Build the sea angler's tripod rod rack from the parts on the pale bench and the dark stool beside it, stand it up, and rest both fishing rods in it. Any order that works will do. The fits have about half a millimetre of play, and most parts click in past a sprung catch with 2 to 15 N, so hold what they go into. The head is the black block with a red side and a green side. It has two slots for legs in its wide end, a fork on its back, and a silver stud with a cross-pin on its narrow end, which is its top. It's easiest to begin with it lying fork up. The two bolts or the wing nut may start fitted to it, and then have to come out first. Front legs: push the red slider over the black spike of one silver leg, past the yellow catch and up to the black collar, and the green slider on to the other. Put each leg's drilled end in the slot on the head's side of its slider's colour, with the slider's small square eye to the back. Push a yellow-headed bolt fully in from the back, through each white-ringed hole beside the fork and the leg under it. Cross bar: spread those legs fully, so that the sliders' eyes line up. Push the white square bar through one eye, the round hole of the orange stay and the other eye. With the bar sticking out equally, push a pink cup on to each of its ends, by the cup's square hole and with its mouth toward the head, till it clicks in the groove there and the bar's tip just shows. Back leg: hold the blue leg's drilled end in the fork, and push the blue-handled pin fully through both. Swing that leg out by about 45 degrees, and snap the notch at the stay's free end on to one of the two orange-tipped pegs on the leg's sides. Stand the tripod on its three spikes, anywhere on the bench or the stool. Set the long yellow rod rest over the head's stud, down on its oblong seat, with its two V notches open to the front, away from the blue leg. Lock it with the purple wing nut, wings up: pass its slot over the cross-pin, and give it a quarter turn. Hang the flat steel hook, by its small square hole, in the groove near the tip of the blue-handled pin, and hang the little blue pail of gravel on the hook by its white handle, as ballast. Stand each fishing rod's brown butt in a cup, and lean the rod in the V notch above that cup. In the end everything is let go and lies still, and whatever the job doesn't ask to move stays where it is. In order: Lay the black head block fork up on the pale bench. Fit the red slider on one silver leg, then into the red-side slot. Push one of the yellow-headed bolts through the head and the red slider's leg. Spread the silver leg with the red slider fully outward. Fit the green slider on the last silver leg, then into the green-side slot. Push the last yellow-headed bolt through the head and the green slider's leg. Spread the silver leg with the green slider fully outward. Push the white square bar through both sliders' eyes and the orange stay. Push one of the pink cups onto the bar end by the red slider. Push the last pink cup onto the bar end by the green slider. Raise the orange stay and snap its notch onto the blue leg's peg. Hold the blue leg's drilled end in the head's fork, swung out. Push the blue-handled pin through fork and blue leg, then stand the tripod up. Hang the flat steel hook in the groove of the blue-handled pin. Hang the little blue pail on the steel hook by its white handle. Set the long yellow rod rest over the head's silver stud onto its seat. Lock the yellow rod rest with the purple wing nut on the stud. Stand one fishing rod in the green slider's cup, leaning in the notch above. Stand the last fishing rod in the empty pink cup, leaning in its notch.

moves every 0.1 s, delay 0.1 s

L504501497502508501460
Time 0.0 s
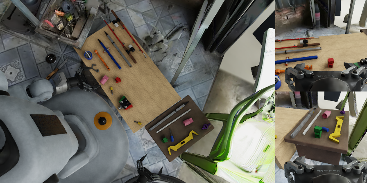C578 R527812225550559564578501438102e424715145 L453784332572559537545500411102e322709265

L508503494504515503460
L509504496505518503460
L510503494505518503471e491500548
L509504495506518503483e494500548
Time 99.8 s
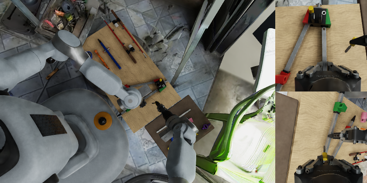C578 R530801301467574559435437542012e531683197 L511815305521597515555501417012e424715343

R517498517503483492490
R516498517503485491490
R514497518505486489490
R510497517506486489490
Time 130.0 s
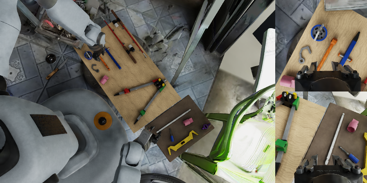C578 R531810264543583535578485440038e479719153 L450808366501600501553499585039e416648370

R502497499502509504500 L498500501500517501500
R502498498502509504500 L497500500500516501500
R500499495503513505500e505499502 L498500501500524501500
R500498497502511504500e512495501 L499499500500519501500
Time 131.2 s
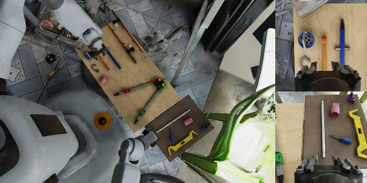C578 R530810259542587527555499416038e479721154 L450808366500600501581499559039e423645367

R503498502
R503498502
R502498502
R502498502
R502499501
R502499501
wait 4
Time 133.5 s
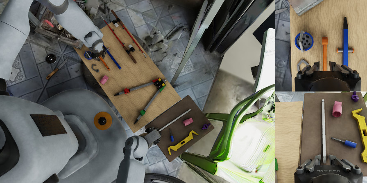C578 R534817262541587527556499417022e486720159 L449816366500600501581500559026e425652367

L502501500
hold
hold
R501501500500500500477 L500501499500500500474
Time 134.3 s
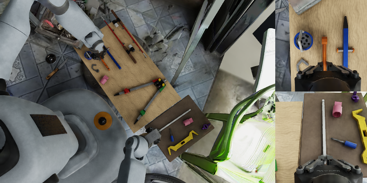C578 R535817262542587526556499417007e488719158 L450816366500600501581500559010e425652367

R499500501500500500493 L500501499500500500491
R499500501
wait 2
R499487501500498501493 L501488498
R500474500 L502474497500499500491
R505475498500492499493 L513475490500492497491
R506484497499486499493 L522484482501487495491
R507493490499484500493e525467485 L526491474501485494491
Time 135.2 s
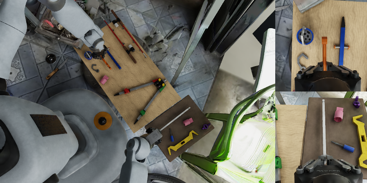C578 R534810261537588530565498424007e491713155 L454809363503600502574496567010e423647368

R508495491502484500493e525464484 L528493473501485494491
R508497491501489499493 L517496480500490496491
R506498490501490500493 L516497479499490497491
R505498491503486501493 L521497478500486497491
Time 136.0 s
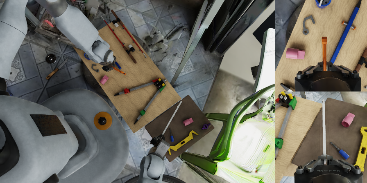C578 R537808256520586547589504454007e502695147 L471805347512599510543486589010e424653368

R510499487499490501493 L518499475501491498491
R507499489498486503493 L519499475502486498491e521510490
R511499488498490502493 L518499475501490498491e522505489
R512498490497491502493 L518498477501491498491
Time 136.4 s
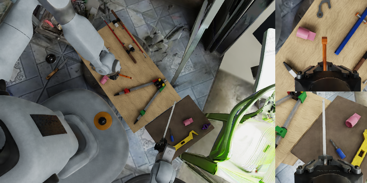C578 R540808251510587548595507469007e505690146 L479805337513598513528483595010e430658365

R508500488496487504493 L520499476502487498491
R510498490497491503493 L519499477501490498491
R512499489496491502493 L519500477501490498491
R508500488495487504493 L521500477502486497491
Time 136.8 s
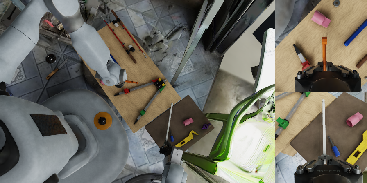C578 R541808247497590544598511485007e508688149 L485804330512597519510480597010e437663361

R510499491497491503493 L520499476501490497491
R511499493499490501493 L519500478501490498491
R506501490499486501493e510496510 L522500478501486498491
R507501492499490501493 L520500478500489498491e507523490
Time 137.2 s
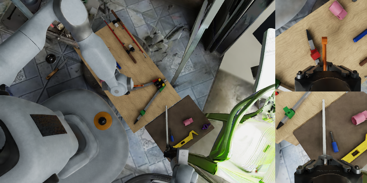C578 R543808243486591539599514503007e511687152 L494804320512597523491478597010e442669355

R507501492501489500493 L521500480499489498491e502526492
R504502492504485499493 L522502477497485498491
R504502492502490499493 L519501481497489498491
R504503492502490499493 L520502486495490500491
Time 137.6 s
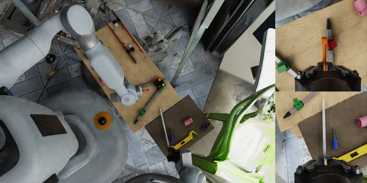C578 R545809239480590539597513520007e513687154 L502804311510597522474481595010e445678351

R502502495505485498493 L523504486492486501491e500523491
R504503491505484497493 L530504483491484501491e500527489
R504503492504485497493 L525506483490485502491
R503502496503491498493 L518503490494491501491
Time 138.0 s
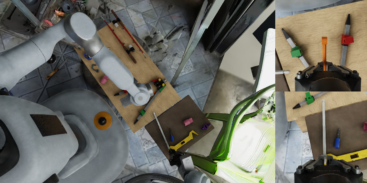C578 R545810236474588540590507542007e514687156 L511806304504599511456492589010e447685347

R502501498502493498493 L515503495496492501491
R501501497502492498493 L513503492495492502491e500516491
R500500499502493499493 L513503493495493501491e499517492
R501501499502495499493 L510503494495493501491
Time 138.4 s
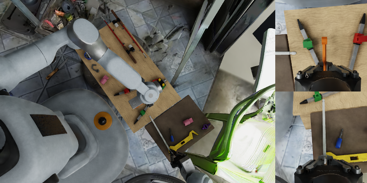C578 R546810236472587540586504552007e515688157 L516807302502600505447497585010e448690343

R499501501502496499493 L507505496497496501491
R498501502501497499493 L505506498
R496500504501497499493 L502507498499498500491
R495500506501497500493 L502507498e497512495
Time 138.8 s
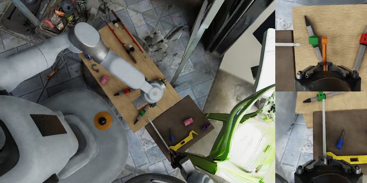C578 R546810236472587540583501556007e515688157 L518809301501600502443499582010e448693341

R495500507501497500493 L503507499499498501491e497514494
R497500505 L501507497
R498499502 L501503499
R499499502
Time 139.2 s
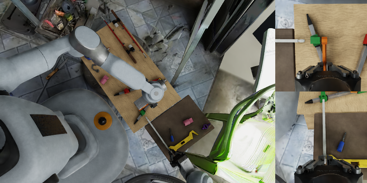C578 R544810237471587540582501558007e515689158 L519811300500600501442499581010e448696339

hold
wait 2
R498500503 L502500498
R497500505 L503500495500501498491
R495500507 L502500496
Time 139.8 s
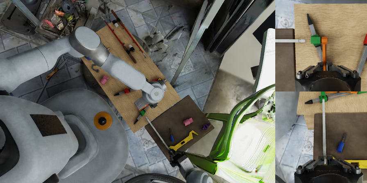C578 R544810238471587540582501558007e515689158 L520811299501600501442500581010e448696339

R495499507500499500493 L498501498
R496499505 L498501501
R498499503 L499501501e497505499
Le497505499
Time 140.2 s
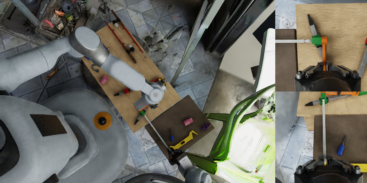C578 R543810239471587540581501558007e515689158 L520811299502600501443500582010e447697339

hold
L499501502
L499501502
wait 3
R498501502
R497501504
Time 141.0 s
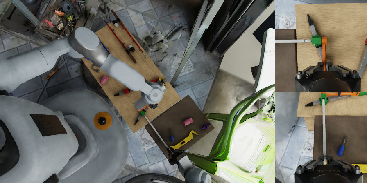C578 R543810240471587540581501558007e515689158 L520812299502600501442500582010e447698339

R496500506
R496500506
R497500505
R496500505
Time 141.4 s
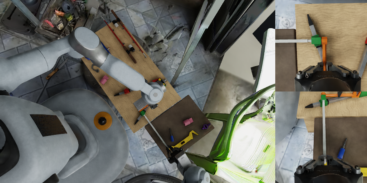C578 R541810242470587540581501558007e515689159 L520812299502600501442500582010e447698339

R496501505
R496501505
R496501505
R496500505
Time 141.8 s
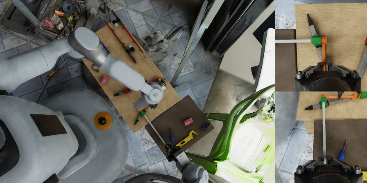C578 R540810244471587540581501558007e516689159 L520812299502600501442500582010e447698339

R496500505
R495501505
R495501506
R495501505
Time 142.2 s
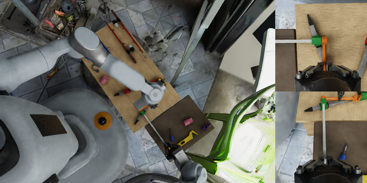C578 R539810246471587539581501558007e516690159 L520812299502600501442500582010e447698339

R495501505
R494501507
R493500508
R492500510
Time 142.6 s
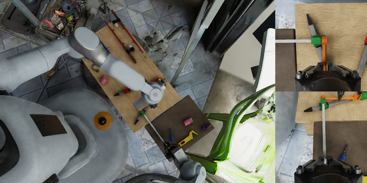C578 R538810246471588539582501558007e516690160 L520812300501600501442500582009e447698339

R500500500500500500493 L501499498
R500500500 L501499498
L501499498
L501499498
R502500498 L501499498
R504500494 L501500498
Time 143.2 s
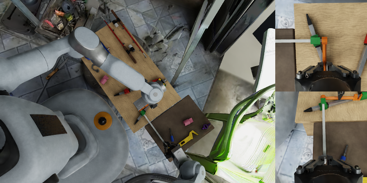C578 R538811246471588539581501558007e516690160 L519812299501600501442500582009e447698339

R506500492
R507500491
R509500489
R509500489
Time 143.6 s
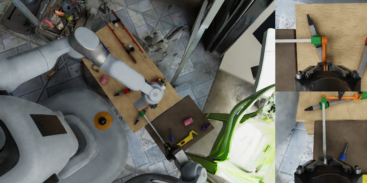C578 R540811244471587539581501559007e516690159 L520812299502600501442500582009e447698339

R509500489
R508500491
R507500492
R507499492
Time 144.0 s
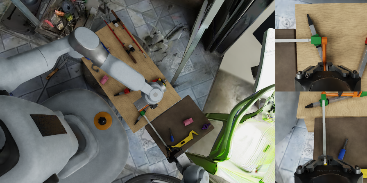C578 R541811241471587539581501559007e515689159 L520812299502600501442500582009e447698339

R508499492
R508500492
R506500495
R504499496
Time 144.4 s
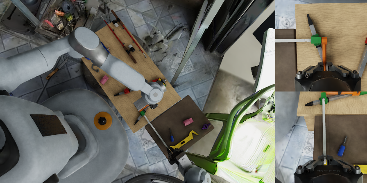C578 R543811240471587539581501558007e515689159 L520812299502600501442500582009e447698339

R503499497
R503499498
R503499499
R503499499
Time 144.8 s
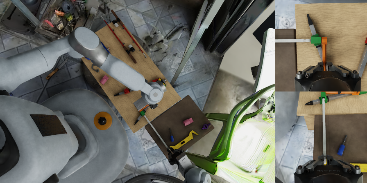C578 R543811239471587539581501558007e515689159 L520812299502600501442500582009e447698339

R502500498
R502500498
R502500498
R502500498
R502500498
R502500498
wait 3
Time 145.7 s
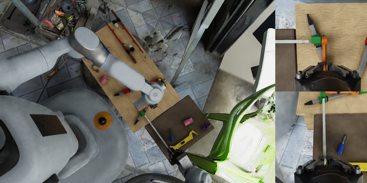C578 R544811239471588539581501558007e515689158 L520812299502600501442500582009e447698339

hold
R498500501 L499499500501499501491
R496501502 L498498500501499502491
R495501503
R496501502
R498500501
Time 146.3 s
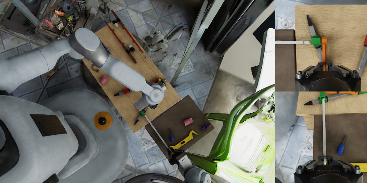C578 R543811239472588539582501558007e515689158 L519811299500600502442498581009e447698338

R498500500
R498500500
R498500501
R498501501
R498501501
R498501501
R498501501
R498501501
R498500501
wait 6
R498501501501500499493
R497501503
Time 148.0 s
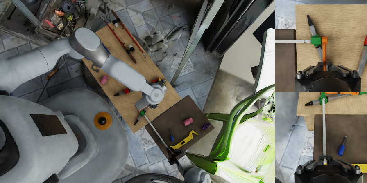C578 R543811240472587540582500558007e515689158 L519811299500600502442499581009e448697338

R495500503
R496499505
R496500504
R496500504
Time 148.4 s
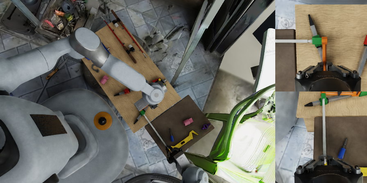C578 R541811242472587540582500558007e515689158 L519811299500600502442498581009e448697338

R496500505
R496500505
R495500506
R495500506
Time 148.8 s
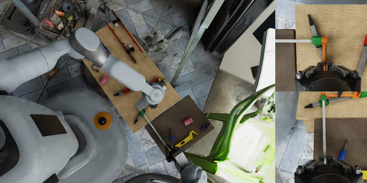C578 R540811243472588540582500558007e515689158 L519811299500600502442498581009e448697338

R495500506
R496500506
R495500507
R495500506
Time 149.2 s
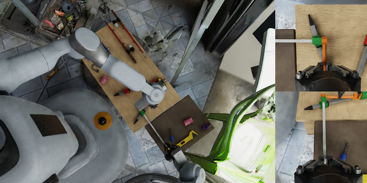C578 R538811245472588540582500558007e515689158 L519811299500600502442498581009e448697338

R495500506
R496501506
R496500507
R496500506
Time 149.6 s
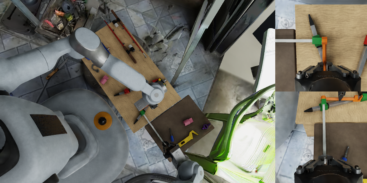C578 R537811248472587540582500558007e515690159 L519811299500600502442498581009e448697338

R495500506
R496500506
R495500506
R495500507
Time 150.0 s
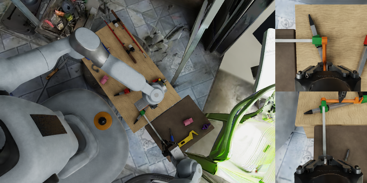C578 R535811250472588540582500558007e515690159 L519811299500600502442498581009e448697338

R496500506
R496500506
R496500506
R495500506
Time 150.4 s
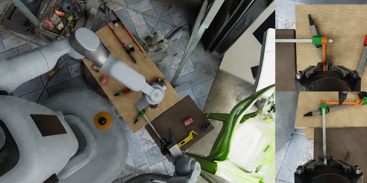C578 R534811252472588540582500558007e515691160 L519811299500600502442498581009e448697338

R495500506
R495500506
R496500506
R495500506
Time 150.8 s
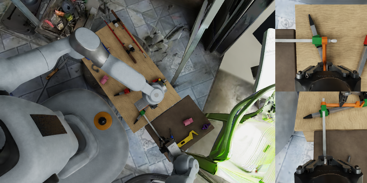C578 R532811254472587540582500558007e516691161 L519811299500600502442498581009e448697338

R495500507
R495500506
R496500506
R496500506
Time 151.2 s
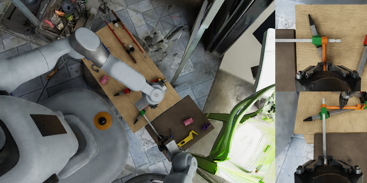C578 R531811256472588540582500558007e516692161 L519811299500600502442498581009e448697338

R496500506
R495500506
R495500507
R495500506
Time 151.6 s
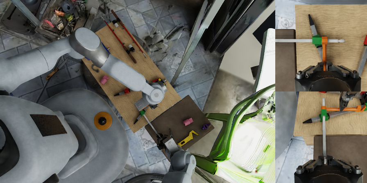C578 R529811258472588540582500558007e516693162 L519811299500600502442498581009e448697338

R496500506
R496500506
R496500506
R496499506e497506501
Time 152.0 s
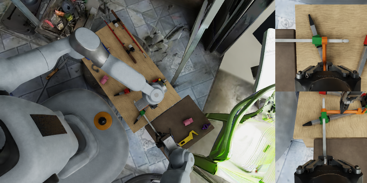C578 R528811260472587540582500558007e516693163 L519811299500600502442498581009e448697338

R496499506e497506501
R495500507
R495500507
R495500507
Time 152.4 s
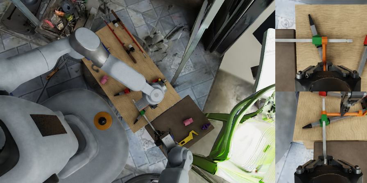C578 R526811262472588540582500558007e515695163 L519811299500600502442498581009e448697338

R496500506
R496500506
R496500506
R496500506
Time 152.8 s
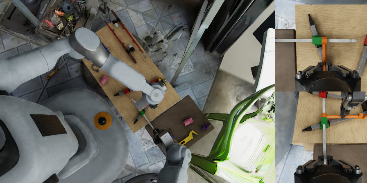C578 R525811264472587540582500558007e515696164 L519811299500600502442498581009e448697338

R495500506
R495500506
R495500506
R495500506
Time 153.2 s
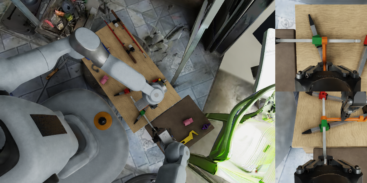C578 R523811267472588540582500558007e515696165 L519811299500600502442498581009e448697338

R495500506
R496500506
R496500506
R495500506
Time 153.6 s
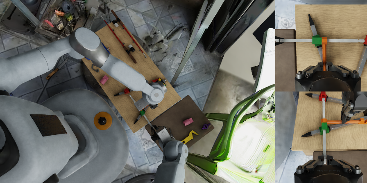C578 R522811269472587540582500558007e515697166 L519811299500600502442498581009e448697338

R496500506
R497500503
hold
hold
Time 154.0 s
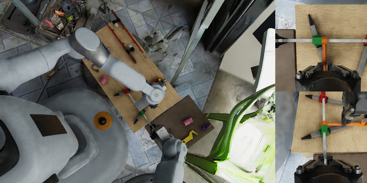C578 R521811270472587540582500558007e516698167 L519811299500600502442498581009e448697338

hold
R499500502499499500493
R498499504
R498499503
hold
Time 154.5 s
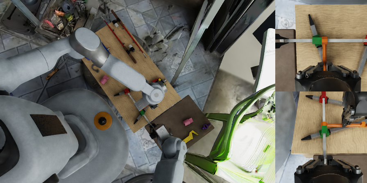C578 R520810271472588539581500558007e516698168 L519811299500600502442498581009e448697338

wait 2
R499500503
R497500505
R496500507
R496500507
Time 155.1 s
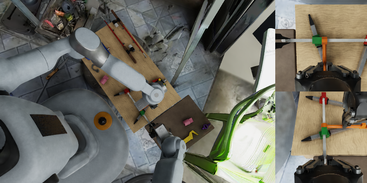C578 R519810272472588539581500558007e516698168 L519811299500600502442498581009e448697338

R497500505
R496500505
R496500506
R496500506
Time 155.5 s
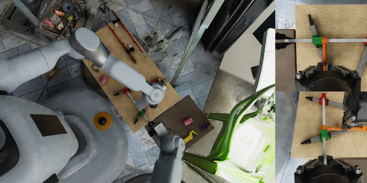C578 R518810274472588539581500558007e516699169 L519811299500600502442498581009e448697338

R496500506
R495500507
R495500506
R496500506
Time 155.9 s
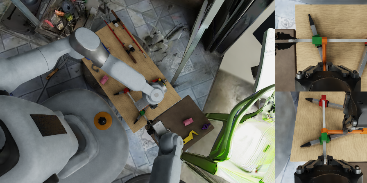C578 R516810276472588539581500558007e516700170 L519811299500600502442498581009e448697338

R496500506
R496500506
R500500500
hold
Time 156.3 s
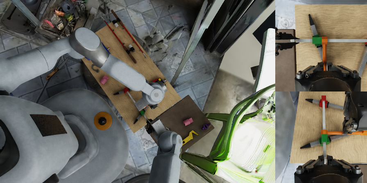C578 R516810277472588538581500558007e516700171 L519811299500600502442498581009e447697338

hold
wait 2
R498500502
R497500505
R496500505
